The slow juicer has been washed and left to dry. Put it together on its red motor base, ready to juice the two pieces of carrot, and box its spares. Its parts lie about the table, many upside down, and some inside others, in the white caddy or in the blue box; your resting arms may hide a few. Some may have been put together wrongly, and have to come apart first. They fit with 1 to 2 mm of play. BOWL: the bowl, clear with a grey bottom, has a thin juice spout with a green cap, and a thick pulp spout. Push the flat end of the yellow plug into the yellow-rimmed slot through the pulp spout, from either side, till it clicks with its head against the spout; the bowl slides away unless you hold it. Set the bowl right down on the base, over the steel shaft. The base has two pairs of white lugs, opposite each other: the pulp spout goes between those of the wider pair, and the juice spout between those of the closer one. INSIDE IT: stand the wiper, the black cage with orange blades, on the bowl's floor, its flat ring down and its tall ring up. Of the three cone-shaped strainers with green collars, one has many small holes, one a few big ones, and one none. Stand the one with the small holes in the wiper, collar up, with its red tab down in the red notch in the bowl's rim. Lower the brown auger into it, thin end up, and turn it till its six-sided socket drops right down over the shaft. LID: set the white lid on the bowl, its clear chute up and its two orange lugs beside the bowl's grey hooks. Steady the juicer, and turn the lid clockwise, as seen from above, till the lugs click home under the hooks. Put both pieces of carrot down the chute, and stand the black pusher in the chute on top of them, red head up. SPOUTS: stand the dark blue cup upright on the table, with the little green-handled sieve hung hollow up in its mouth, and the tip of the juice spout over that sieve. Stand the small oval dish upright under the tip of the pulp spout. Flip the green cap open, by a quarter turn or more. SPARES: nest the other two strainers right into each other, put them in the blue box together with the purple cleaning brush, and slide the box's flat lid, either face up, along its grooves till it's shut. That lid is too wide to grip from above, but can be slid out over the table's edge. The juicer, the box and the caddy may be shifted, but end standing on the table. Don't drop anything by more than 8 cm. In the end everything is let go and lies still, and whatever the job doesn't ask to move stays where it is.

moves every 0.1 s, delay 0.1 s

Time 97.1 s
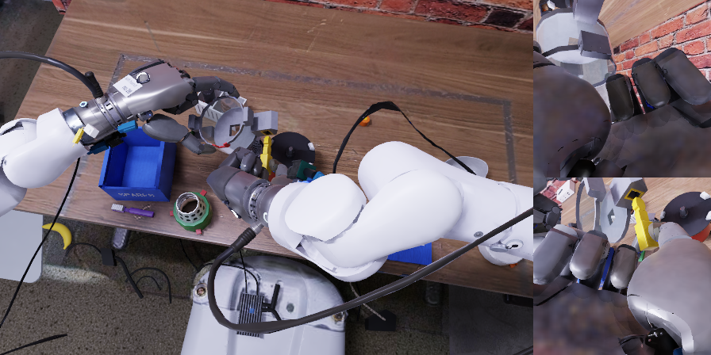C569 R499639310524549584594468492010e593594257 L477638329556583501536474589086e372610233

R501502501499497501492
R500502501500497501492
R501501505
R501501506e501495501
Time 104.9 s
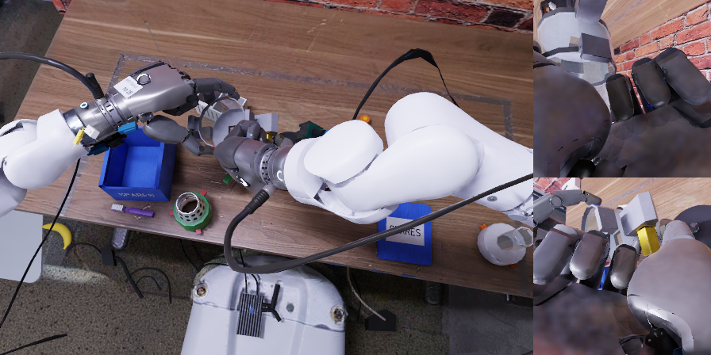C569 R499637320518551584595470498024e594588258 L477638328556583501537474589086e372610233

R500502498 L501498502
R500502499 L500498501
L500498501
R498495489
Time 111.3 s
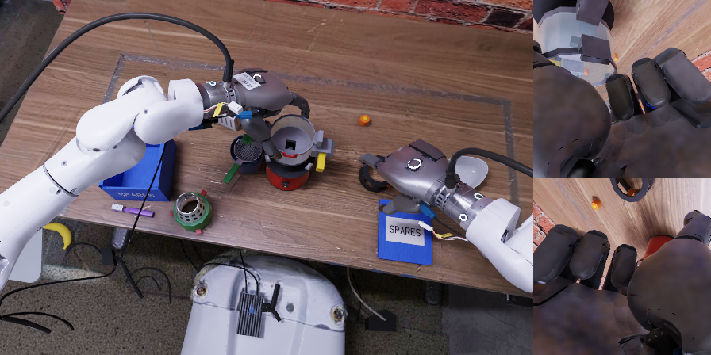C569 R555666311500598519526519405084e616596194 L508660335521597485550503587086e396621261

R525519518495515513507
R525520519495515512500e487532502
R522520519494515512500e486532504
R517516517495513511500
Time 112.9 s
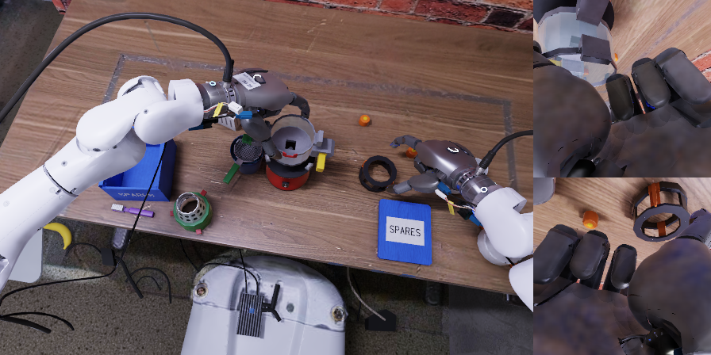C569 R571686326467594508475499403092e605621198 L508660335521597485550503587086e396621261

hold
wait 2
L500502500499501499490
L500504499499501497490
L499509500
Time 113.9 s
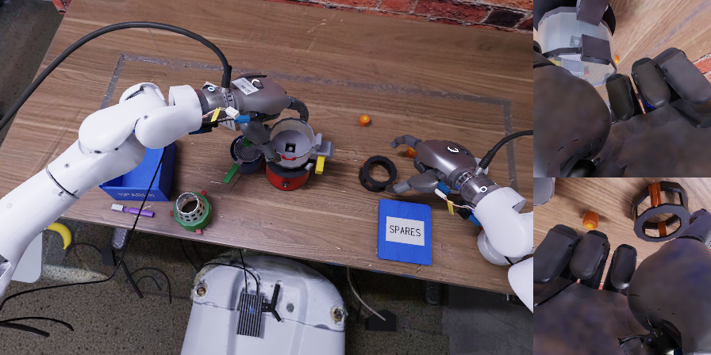C569 R571685326467594508475500403092e605621198 L508664335524596484551502586086e397622260

L500508499
L500505500
L500503500
L499501500
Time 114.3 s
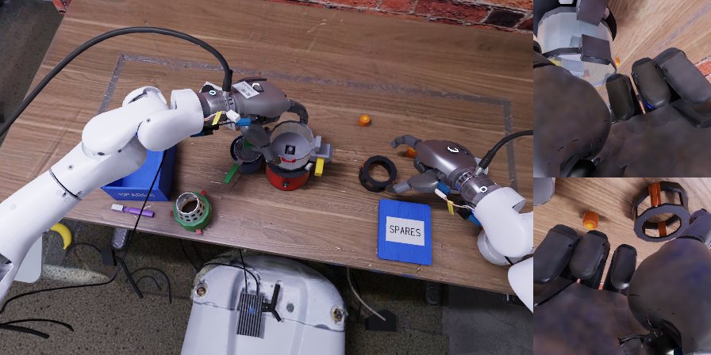C569 R571685326467594508475500403092e605621198 L508667335524596484551502586086e397623260

L498500500
L498500499
L498500498
L500501497
L501501498
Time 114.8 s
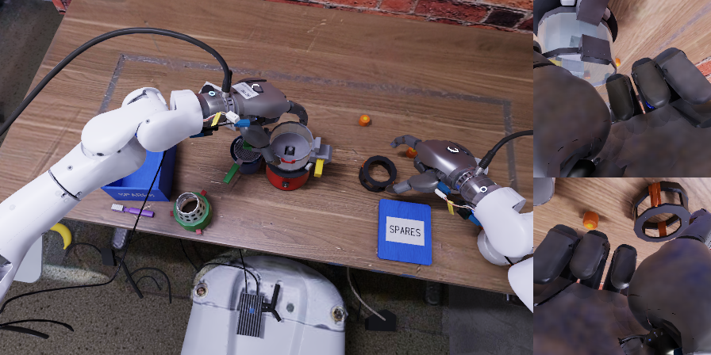C569 R571685326467594508475500403092e605621198 L507667334524596484551502586086e397623259

L501501500
L502501501
L501501502
L500501503
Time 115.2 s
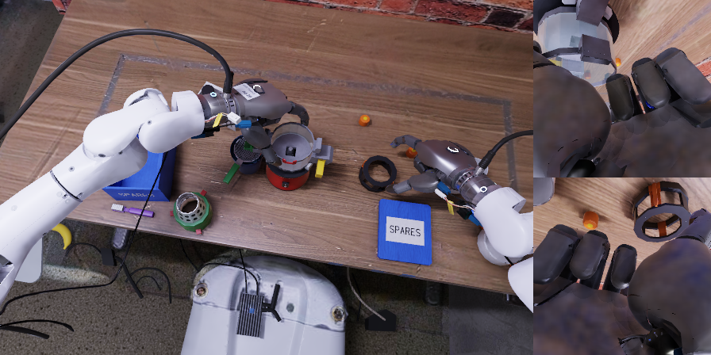C569 R571685326467594508475500403092e605621198 L508667334524596484551502586086e397623259

L499503501
L499506499
L498505499
L498506499
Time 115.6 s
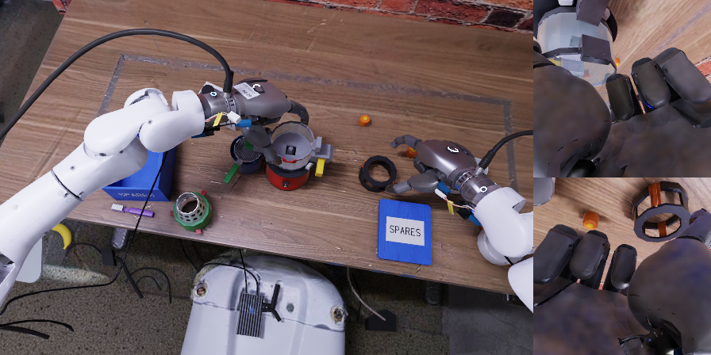C569 R571685326467594508475500403092e605621198 L508668335524596484551502586086e397623260

L499507499
L499506499
L499503499
hold
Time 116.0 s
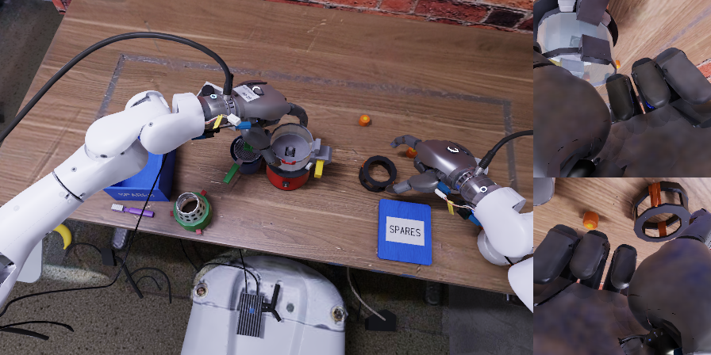C569 R571685326467594508475500403092e605621198 L508669335524596484551502586086e397623259

L499502499
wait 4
L500501499499500501514
L500501499499500501512
L500501500500500500510
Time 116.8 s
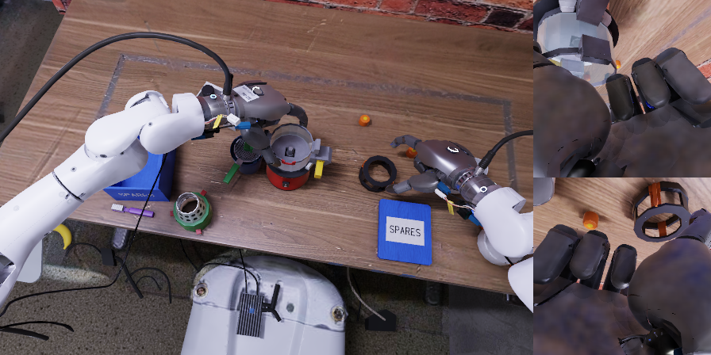C569 R571685326467594508475500403092e605621198 L508669334524596483551502586088e397623259

hold
hold
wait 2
L497487503
L495475504
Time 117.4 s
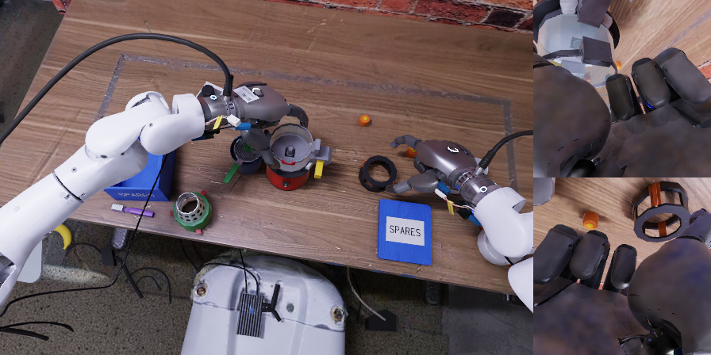C569 R571685326467594508475500403092e605621198 L507669334524596483551503586092e397623259

L494466508
L493466508
L495479506
L498491504
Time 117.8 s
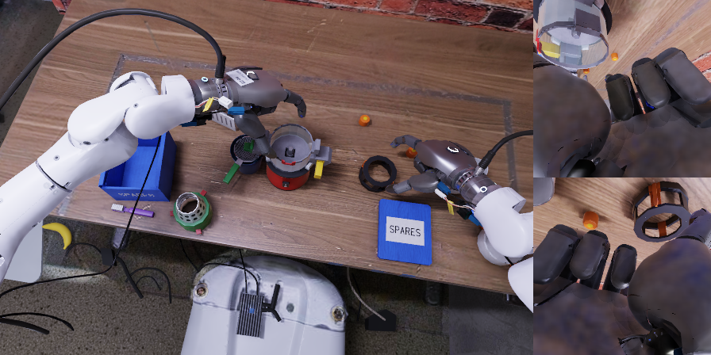C569 R571685326467594508475500403092e605622198 L505659336524596483551503586092e396621261

hold
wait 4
R497509500
R494517501
R494515500
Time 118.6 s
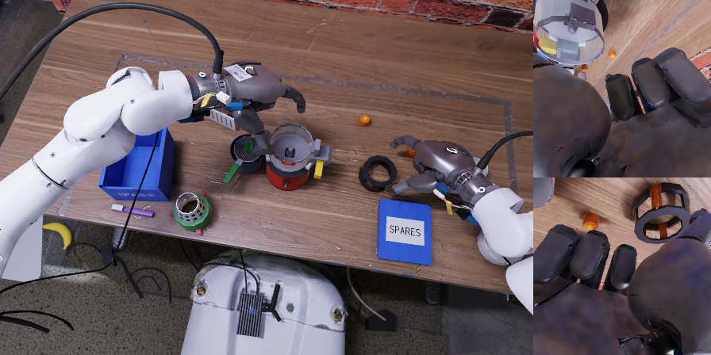C569 R571689327467594508475500403092e604623198 L505657336524596484551502586093e395620261

R494511500
R496510502
R495511501
R496509501
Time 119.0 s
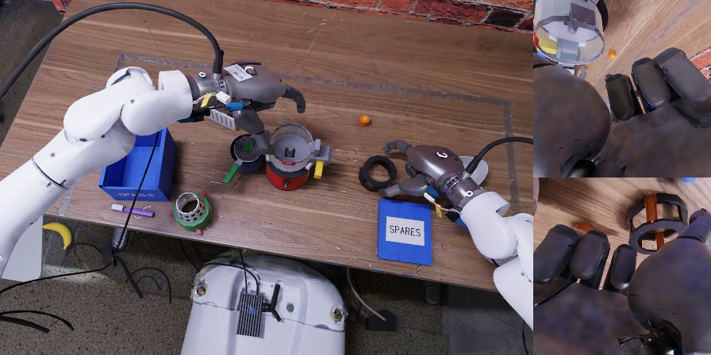C569 R569693327467594508475499403092e603625199 L505657336524596484551502586093e395620261

R496507501
R498503501
R498503500
R498505501
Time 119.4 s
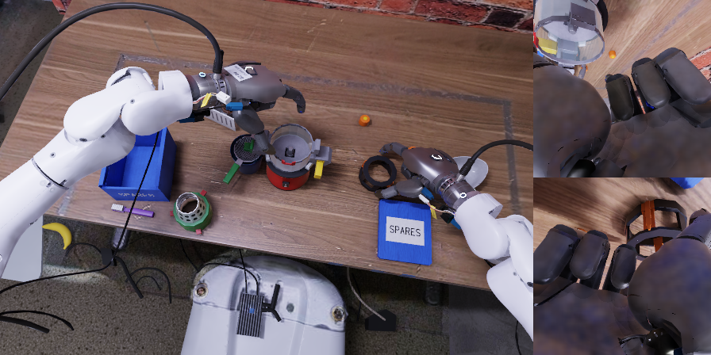C569 R568695327467594508475499403092e602626200 L505657336524596484551502586093e395620261

R497507501
R497504501
R498501500501501500460
R500500500501501500460
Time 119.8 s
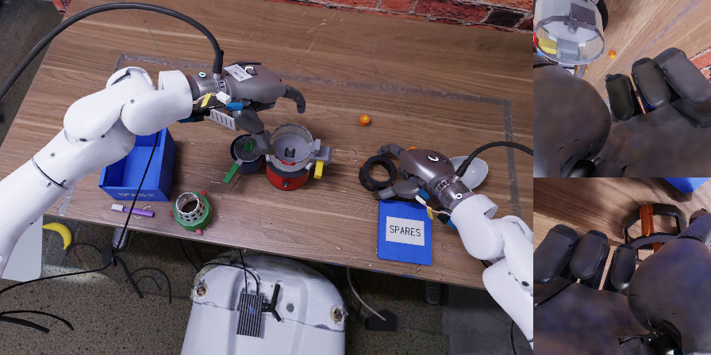C569 R567697327467594509474500403072e601627200 L505657336524596484551502586093e395620261

R499500499500500500460
R500500500500500500460
R500500500500500500460
R500500500500500500460
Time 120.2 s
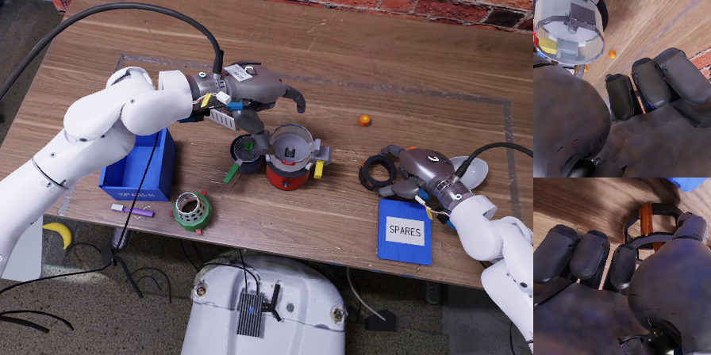C569 R567697327467594509474500403071e601627200 L505657336524596484551502586093e395620261

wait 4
R500487500 L508494493500504499500
R500474500499500501490 L517488487501508498500
R500475501498501506490 L524483483501509498500
R500483501496501510490 L526481482501508499500
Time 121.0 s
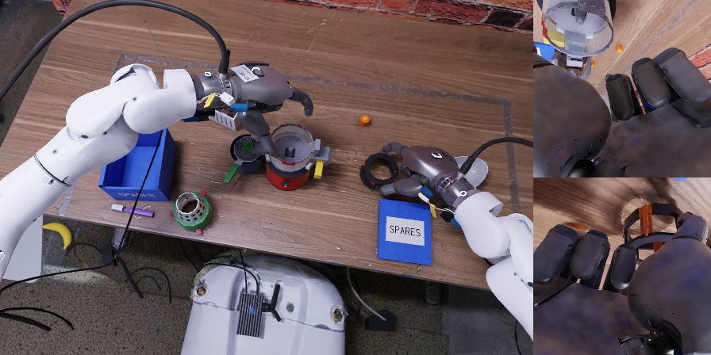C569 R567692327465593507474498403071e602625199 L509655333524595482556501583093e397620263

R501490499495502511490 L528479481502508498500
R502492502498502506490 L519486487501506498500
R501493502497501506490 L519488487501505499500
R498492500495501510490 L523486484501506499500
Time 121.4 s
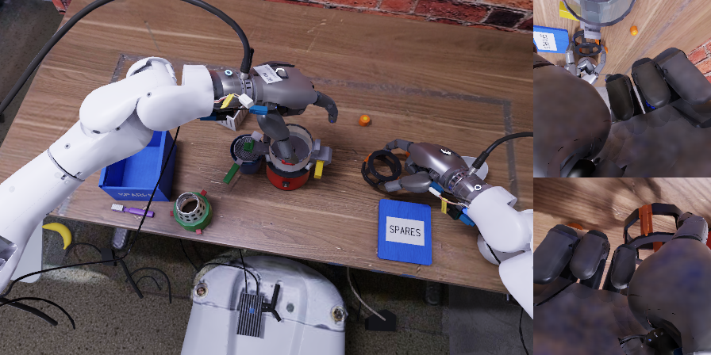C569 R566688326454589502473488404071e603625200 L517648327524595482563499577093e400620266

R500490501496502511490 L528481479502508498500
R501492501498502507490 L519486486501505499500
R501493500497502507490 L520488486502506499500
R498492499495502510490 L525488482502507499500
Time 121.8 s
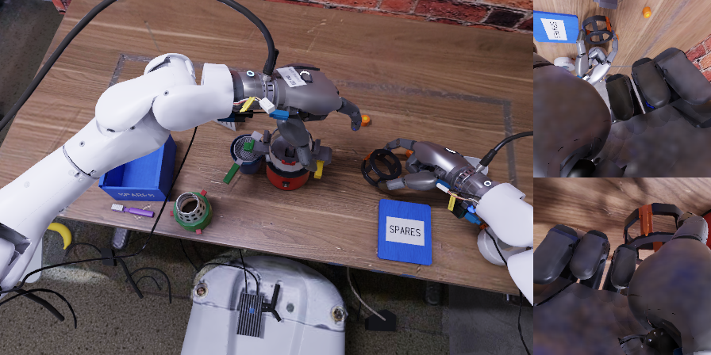C569 R566686326443582498473479406071e602625202 L526643321524595481569497572093e405620268

R499492499495502511490 L529485478502509499500
R500493501497501507490 L519489486501506499500
R499493499496502510490 L517500488502506499500
R496489497493503515490 L519510486502507499500
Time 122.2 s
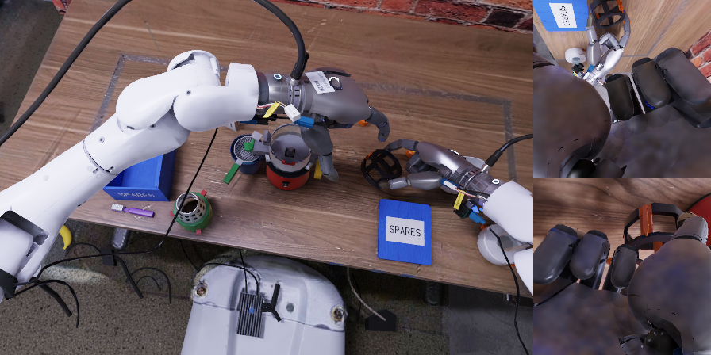C569 R564683324432573494475469408071e601626203 L534639315523596482576494565093e410620271

R497489496492503517490 L515508488501505499500
R497488497492503517490 L506503496e502497503
R497489497492503517490 Le498496503
R496489497492503517490
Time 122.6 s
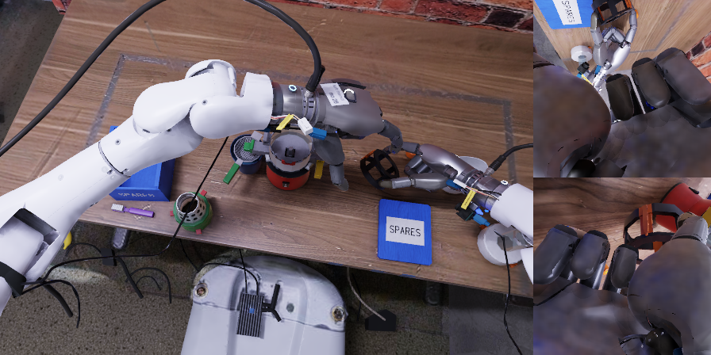C569 R562679322416553489482453414071e600627204 L539641311523595482579492561093e412620272

R496489496492504518490
R496489496491504518490
R496491494491503517490
R495491494492503517490
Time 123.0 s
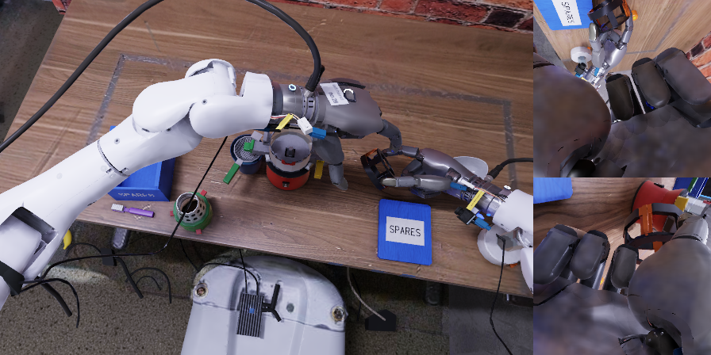C569 R560675320405528488492439421071e598630205 L538641311523596482579493561093e412620273

R495491495492503518490
R495492494491503518490
R495492494491503518490
R495491493491503517490
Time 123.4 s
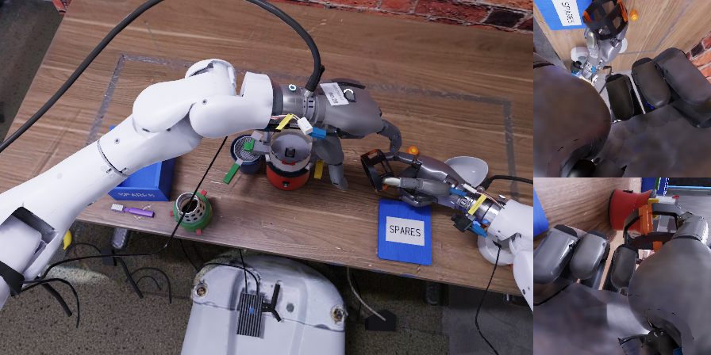C569 R557671317401501489507429430071e595632204 L538641311523596482579493561093e412620273

R494492493491503517490
R494491493491503518490
R494491493491503518490
R494492492491503517490
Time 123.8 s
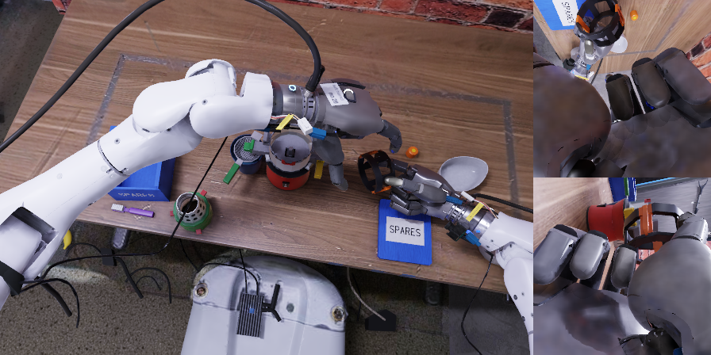C569 R554667314403475495523424439071e592635202 L538641311523596482579493561093e412620273

R494492492491503518490
R493491492492503518490
R493492493492503518490e496504490
R494492493491502517490e496503489
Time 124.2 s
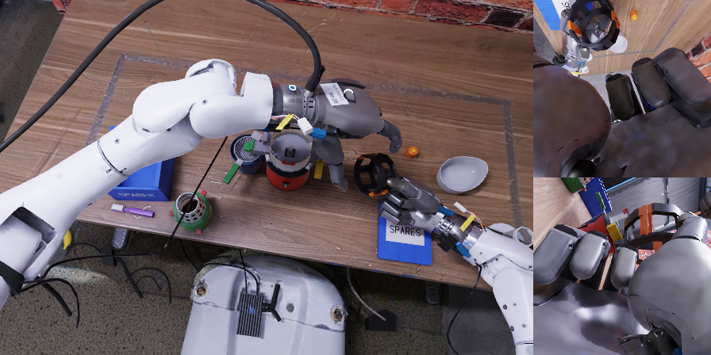C569 R552663311414450504540426446071e589637199 L538641311523596482579493561093e412620273

R493495492490502516490
R493493493491503518490
R493493492492503518490
R494493493491503518490
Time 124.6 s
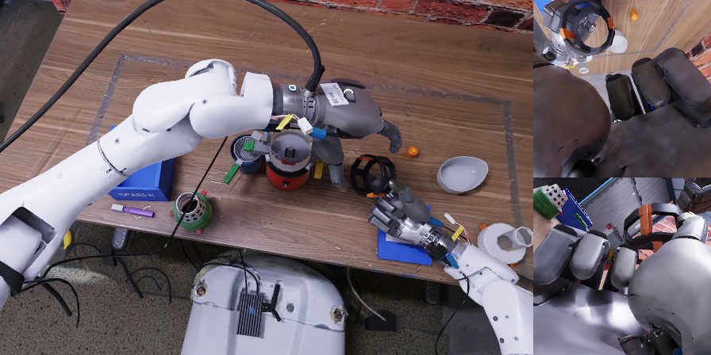C569 R549660309429431514557432454071e585640194 L538641311523596482579493561093e412620273

R494493493491502518490
R494493493491502517490
R494494493491503517490
R495494493492503516490
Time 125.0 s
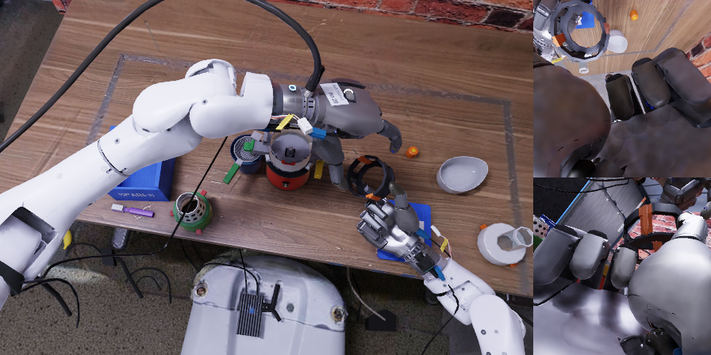C569 R547657306450418527572443460071e580642189 L538641311523596482579493561093e412620273

R497497496495502510490
R498497497495501510490
R498494497494502514490
R496496496495502511490
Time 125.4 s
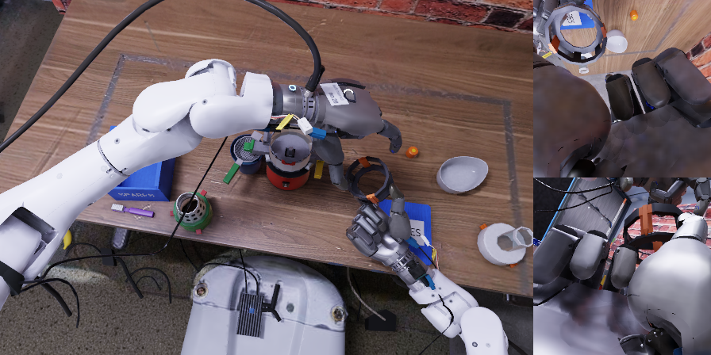C569 R546655305466413535580454462071e575644184 L538641311523596482579493561093e412620273

R497498496494502512490
R498496497492502515490
R497498497493502514490
R498499497494502512490
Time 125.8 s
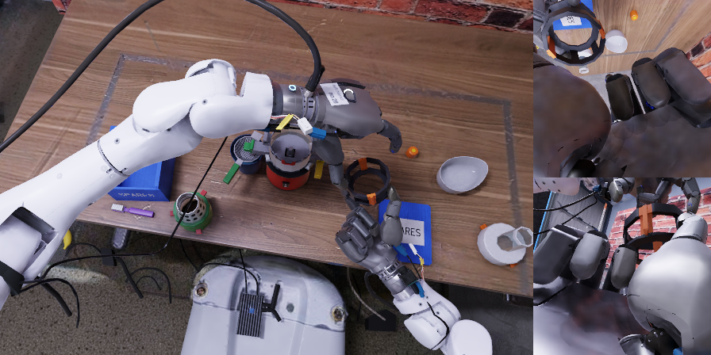C569 R544654304484412545587466464071e568646180 L538641311523596482579493561093e412620273

R500499498497501506490
hold
hold
hold
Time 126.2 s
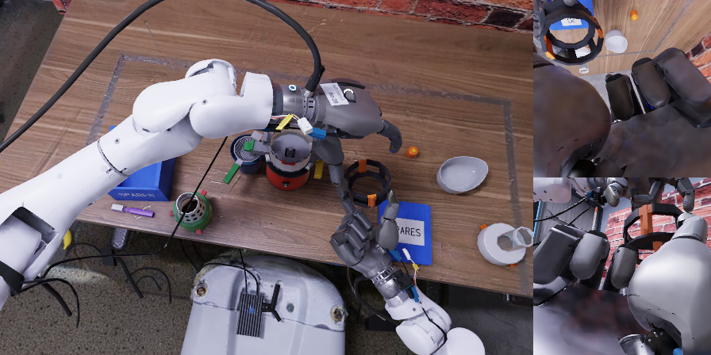C569 R544654303492413548589472464071e565646178 L538641311523596482579493561093e412620273

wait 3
L501509499500501500500
L503516498500502499500
L502515498
L502513496
L503511497
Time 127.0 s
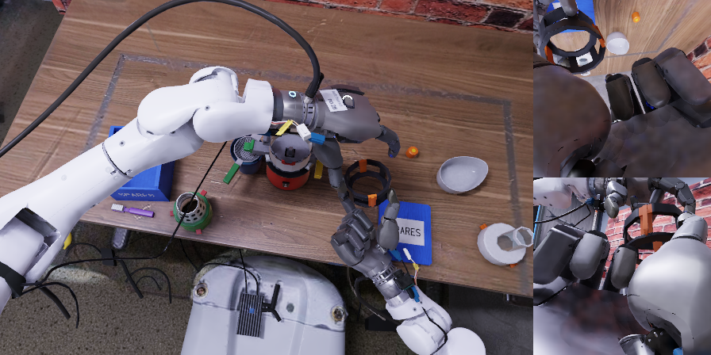C569 R544653303492413548589472464071e565646178 L539646311524595482580492560093e412621272

L503511496
L503509496
L502508496
L502508497
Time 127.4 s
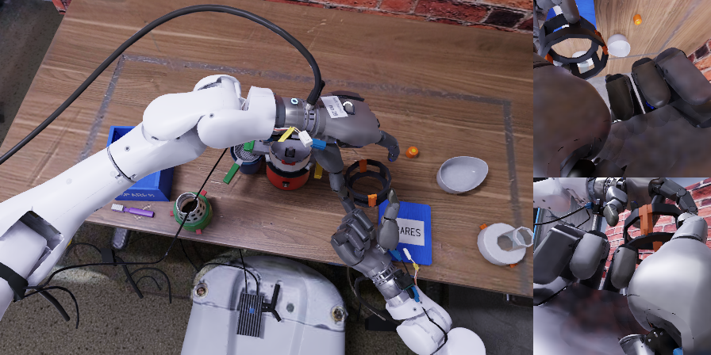C569 R544653303492413548589472464071e565646178 L540649311524595482580492560093e413622271

L502509497
L502508497
L502505497499501500460
L501502498500501500460
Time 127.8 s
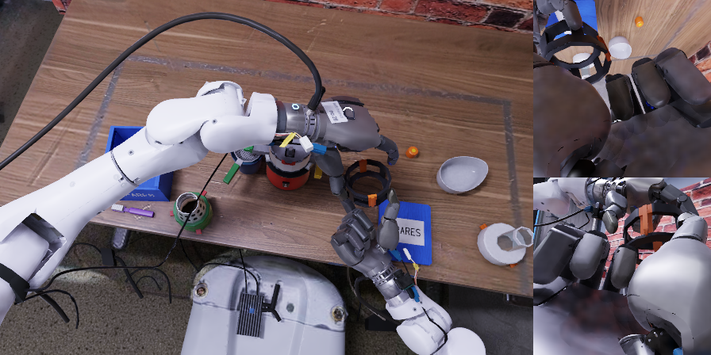C569 R544653303492413548589471464071e565646178 L540651310524595481580492560084e413622271

L501501499500501500460
L500501498500501500460
L500501498500500501460
hold
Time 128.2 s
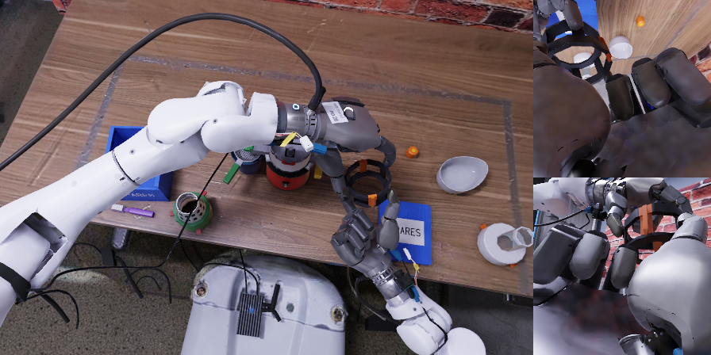C569 R544653303492413548589471464071e565646178 L541652310524595481580492560075e413622271

hold
hold
hold
R499500501500500500527
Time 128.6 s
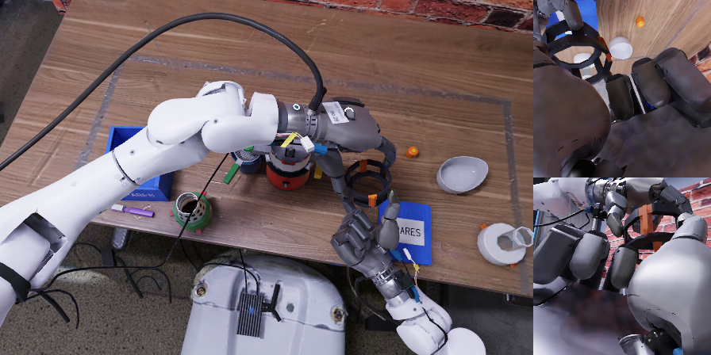C569 R544653303492413548589472464071e565646178 L541652310523595481580492560075e413622271

R499500501500500500527
R500500500500500500520
R500501500 L501498501
L501497502
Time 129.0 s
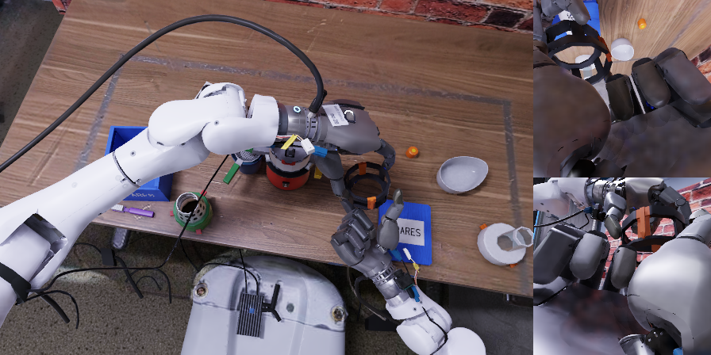C569 R544653303492413548589472464091e565646178 L540653309523595481580493559075e414623271

L501498502
L500498502
L500499502
hold
R501510495
R502519489
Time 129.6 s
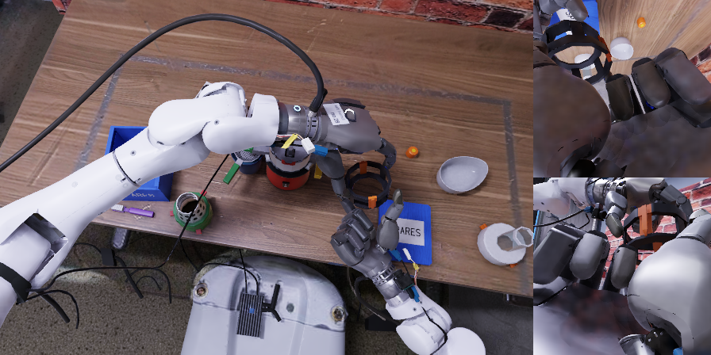C569 R544654303492413548589472464091e565646178 L541652310523595481580493560075e414623271

R502526487
R502526487
R501517492499501495500 L491498507502500502490
R502506498499502491500 L482496514504500505490
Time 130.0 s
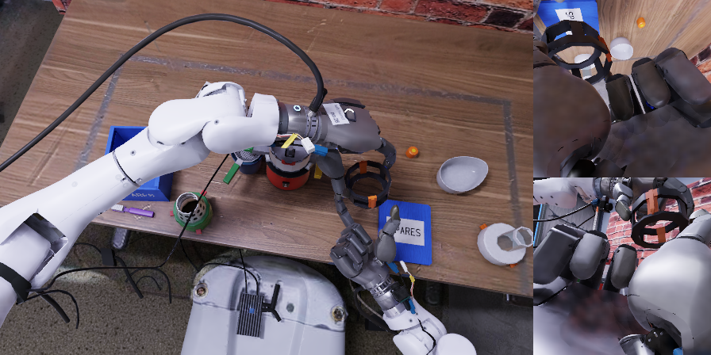C569 R545663298491413548588471464091e567646178 L540652310523596481580493560075e413622271

R504501500499502488500 L475494521505500506490
R506501500499502487500 L472493523505500505490
R507501500499502488500 L472494524505500505490
R507501500499503488500 L471496524504500505490
